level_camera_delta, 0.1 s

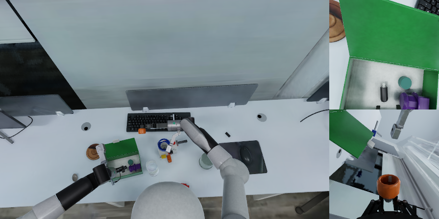R -140 992 462, -100 0 -4, 2 -93 -37, 16. L -284 1178 271, 10 95 30, 89 -22 39, 31. Camera 1252, -2 87 50, 100 2 0

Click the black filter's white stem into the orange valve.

R500500500500500500484 L499509498499499500499
